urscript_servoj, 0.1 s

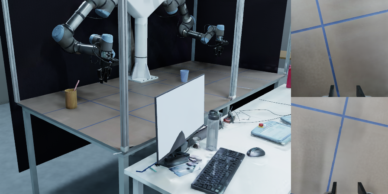R joints 89 -98 101 -98 130 -13, 410 -835 200, -9 -7 -99, 20 -98 5, 44. L joints -78 -80 -104 -95 -134 -3, 429 746 185, -3 3 -100, -22 -98 -3, 45. Camera 2000 -2177 726, -64 71 -30, 75 67 0
servoj([1.5487, -1.7178, 1.7651, -1.7050, 2.2733, -0.2336]) # right
rq_move(126) # right
servoj([-1.3662, -1.3961, -1.8177, -1.6574, -2.3356, -0.0515]) # left
rq_move(123) # left

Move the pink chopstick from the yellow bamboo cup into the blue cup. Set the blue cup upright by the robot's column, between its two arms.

servoj([1.5995, -1.7039, 1.7888, -1.8715, 2.2368, -0.3663]) # right
rq_move(128) # right
servoj([-1.1924, -1.3961, -1.9475, -1.7058, -2.3213, -0.2860]) # left
rq_move(126) # left
